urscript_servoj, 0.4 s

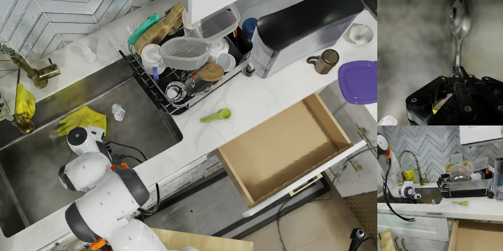R joints 43 34 0 -127 1 158 4, 373 356 39, -6 -4 -100, -61 79 0, 7. Camera 151 -42 1692, 25 4 -97, 15 -99 0
servoj([0.7428, 0.5861, 0.0036, -2.2194, 0.0204, 2.7561, 0.0670])
rq_move(235)

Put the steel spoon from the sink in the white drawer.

servoj([0.7051, 0.3134, -0.0010, -2.2289, 0.0119, 2.4781, 0.0365])
rq_move(254)
